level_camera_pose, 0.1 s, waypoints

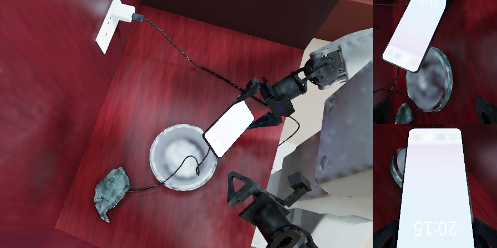R 149 701 261, -83 37 -41, -55 -49 68, 76. L 130 651 76, -30 62 73, 66 68 -31, 89. Camera 835, 0 95 32, 100 0 0
R537675315417537459445451568076 L532663269470562573566568469089

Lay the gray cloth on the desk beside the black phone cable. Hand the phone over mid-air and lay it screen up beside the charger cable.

R540675328413543477461466585036 L533663269470562573567568470090
